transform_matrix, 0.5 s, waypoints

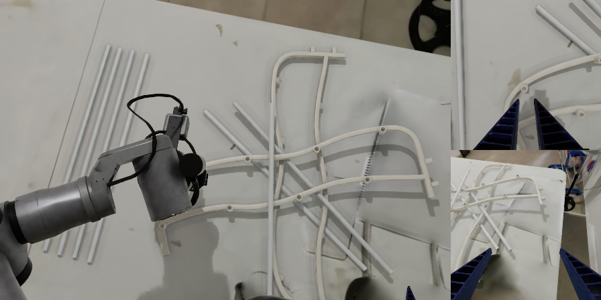R 246 -318 152, 80 21 -56, 25 -97 -1, 103. L 373 190 87, 29 3 -96, 8 -100 0, 24. Camera 134 47 1162, 27 6 -96, 21 -98 0
right matrix: 0.546 0.250 0.800 0.246 0.133 -0.968 0.212 -0.318 0.827 -0.009 -0.562 0.152; gripper: 0.103
left matrix: 0.952 0.079 0.294 0.373 0.075 -0.997 0.026 0.190 0.295 -0.003 -0.955 0.087; gripper: 0.024

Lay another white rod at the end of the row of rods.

left matrix: 0.957 0.177 0.229 0.321 0.172 -0.984 0.043 -0.009 0.233 -0.002 -0.973 0.113; gripper: 0.029
